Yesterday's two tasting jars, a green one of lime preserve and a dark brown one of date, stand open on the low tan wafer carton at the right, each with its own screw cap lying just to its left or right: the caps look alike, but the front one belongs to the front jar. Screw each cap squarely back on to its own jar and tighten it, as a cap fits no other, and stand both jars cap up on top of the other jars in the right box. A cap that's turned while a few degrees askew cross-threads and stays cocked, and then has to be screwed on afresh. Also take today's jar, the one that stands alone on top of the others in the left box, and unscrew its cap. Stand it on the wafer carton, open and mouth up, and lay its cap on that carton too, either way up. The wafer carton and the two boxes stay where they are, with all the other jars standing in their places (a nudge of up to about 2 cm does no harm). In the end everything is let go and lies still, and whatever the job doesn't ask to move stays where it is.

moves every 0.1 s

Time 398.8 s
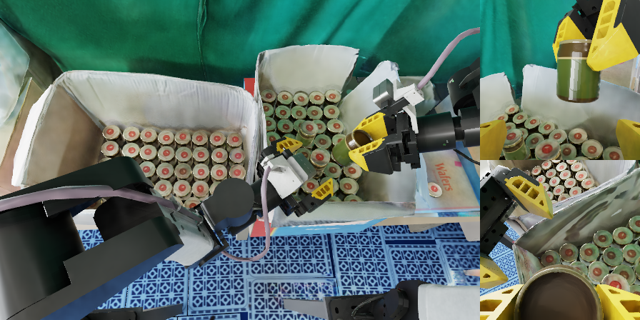C562 R557601311422560517536521591048 L540607306583495556556507417080

R548500514504509493500
R536500511503506494500
R537501511502506494500
R541502510501507494500
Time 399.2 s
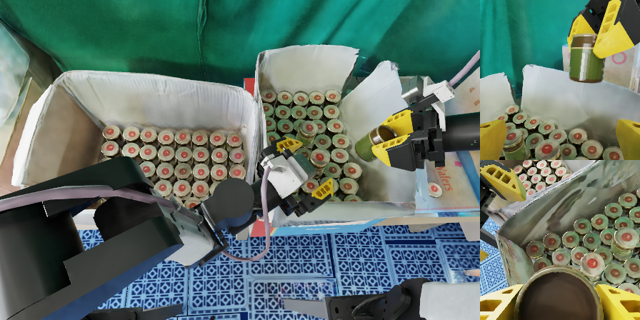C562 R568600313426562526546519587048 L540606306583495556556507417080

R549502511501510493500
R538502509501507493500
R538502508500507493500
R542502509500508493500
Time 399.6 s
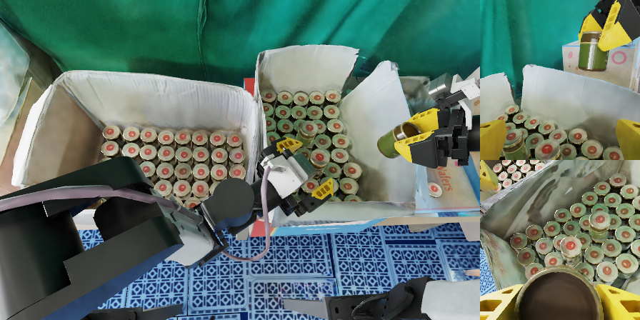C562 R580600315431564534555517582048 L540606306583495556556507417080

R550502510500510493500
R538503507499507494500
R538503506499507494500
R542502507499508494500
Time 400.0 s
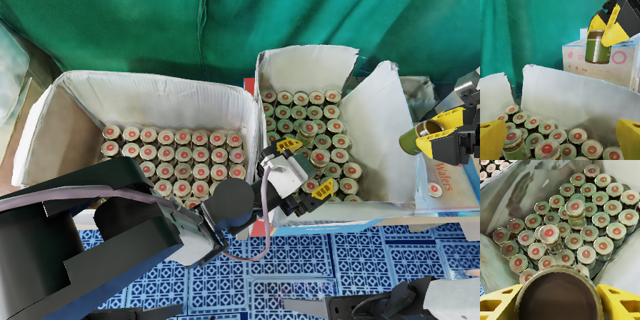C562 R591601317436566540564515575048 L540607306583496556556507417080

R551502508499511494500
R540503506498508494500
R539504506497508495500
R543504507497510494500
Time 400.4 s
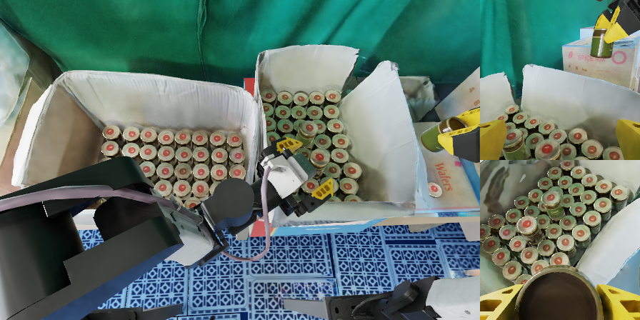C562 R603601319442568546571514569048 L540607306583496556556507417080

R552504508497512494500
R541504505497510495500
R541506507498510495500
R544509509498511494500
